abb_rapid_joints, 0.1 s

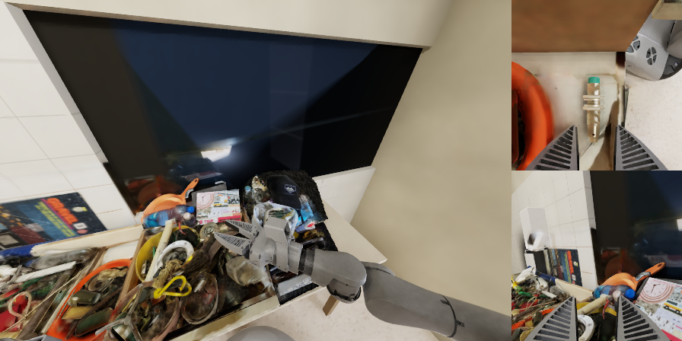R joints -52 -65 -45 -142 44 0 1, 360 126 313, 43 90 -8, 89 -43 -10, 47. L joints 145 56 -55 -106 -1 -4 -51, 113 536 30, 6 -16 -98, -94 -33 0, 43. Base. Camera 51 24 711, 86 0 -50, 0 -100 0
T_ROB_R: MoveAbsJ [-51.7,-64.9,-45.0,-141.6,44.2,0.0,0.6], vmax, fine, tool0;
T_ROB_R: g_MoveTo 47.2;
T_ROB_L: MoveAbsJ [145.3,55.9,-55.3,-105.7,-1.1,-3.7,-51.5], vmax, fine, tool0;
T_ROB_L: g_MoveTo 43.3;
Set_base [0.0,0.0,0.0];

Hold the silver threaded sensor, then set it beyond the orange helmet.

T_ROB_R: g_MoveTo 48.9;
T_ROB_L: MoveAbsJ [144.7,56.6,-54.0,-105.1,-1.0,-3.6,-50.7], vmax, fine, tool0;
T_ROB_L: g_MoveTo 44.7;
